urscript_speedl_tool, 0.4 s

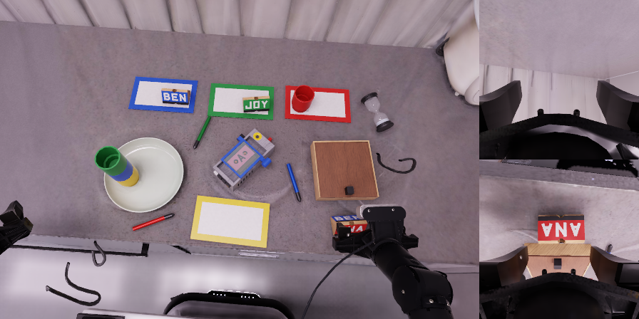R 272 686 99, -2 85 52, -100 0 -4, 84. L -443 554 94, -35 60 72, -91 -2 -43, 85. Camera 762, 1 94 35, 100 -1 0

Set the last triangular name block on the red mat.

speedl(in_tool([0.000, 0.000, 0.000, 0.00, 0.00, 0.00]), a=5) # right
rq_move(0) # right
speedl(in_tool([0.000, 0.002, -0.006, -0.01, -0.03, 0.00]), a=5) # left
rq_move(0) # left
